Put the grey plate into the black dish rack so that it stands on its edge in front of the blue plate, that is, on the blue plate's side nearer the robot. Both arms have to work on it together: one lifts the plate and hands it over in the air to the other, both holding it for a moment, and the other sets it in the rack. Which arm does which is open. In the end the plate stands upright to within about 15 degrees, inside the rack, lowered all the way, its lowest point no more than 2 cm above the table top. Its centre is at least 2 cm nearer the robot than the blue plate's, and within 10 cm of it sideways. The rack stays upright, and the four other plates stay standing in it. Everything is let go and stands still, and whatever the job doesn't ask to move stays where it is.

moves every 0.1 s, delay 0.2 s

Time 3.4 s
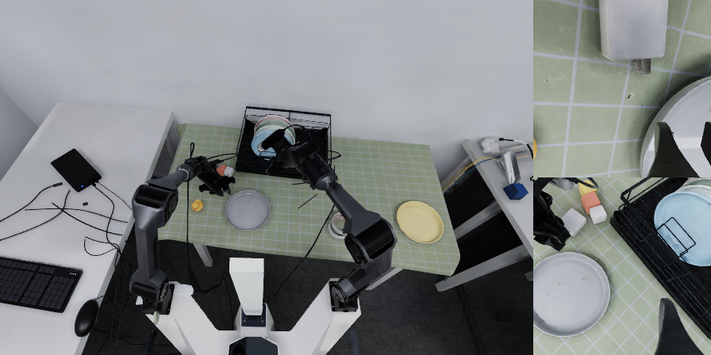C557 R513693390473580553572480566033 L465757394533594505594466509026

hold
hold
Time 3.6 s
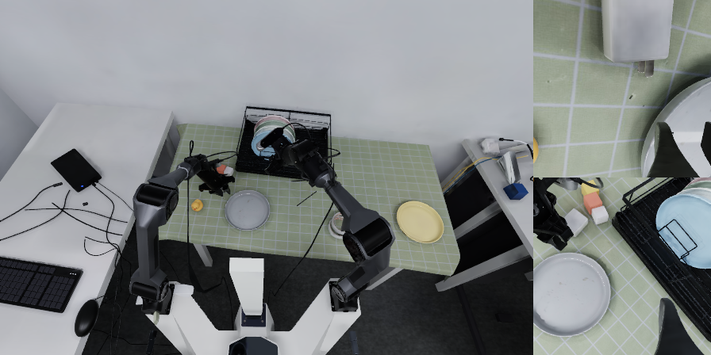C557 R513692391473581553571480568033 L464757394534594502594466510026

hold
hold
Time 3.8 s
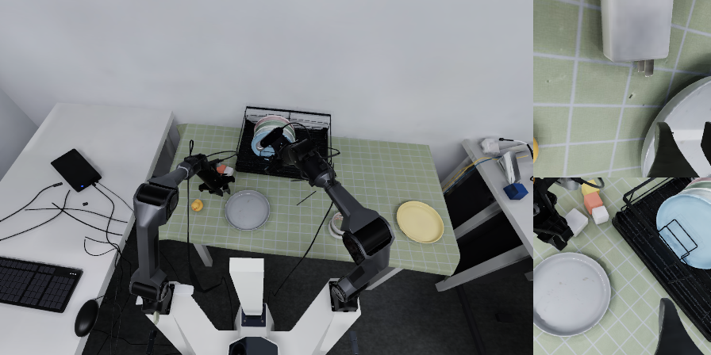C557 R513692391473581552571480568033 L464757394534594501594466509026

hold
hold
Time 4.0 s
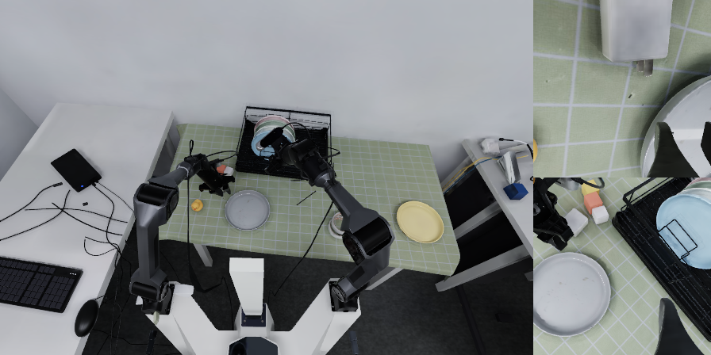C557 R513692391473581552571480568033 L465757394535594501593465509026

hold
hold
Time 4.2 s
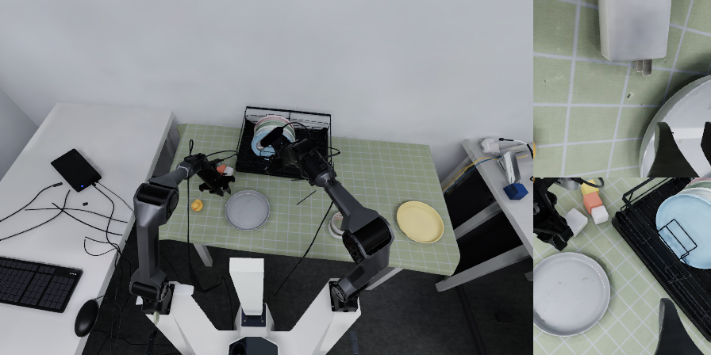C557 R513692391473581552571480568033 L465757394535594501593465510026

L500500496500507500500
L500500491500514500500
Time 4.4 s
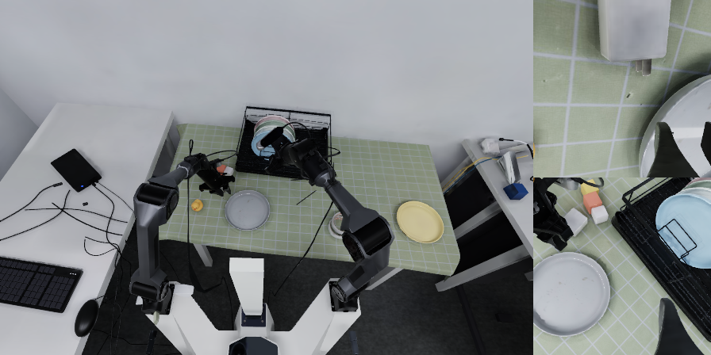C557 R513692391473581552571480568033 L465757394535594501593465510026

L500500488500520500500
L500501486500522500500
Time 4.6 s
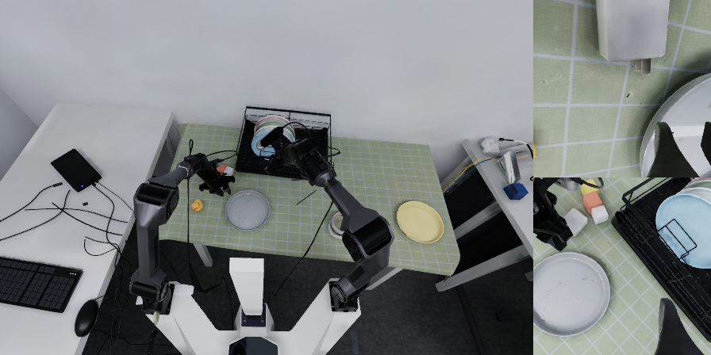C557 R513692391473581552571480568033 L465757394535594499593465506026

L499503486500523500500
L497506486501523500500
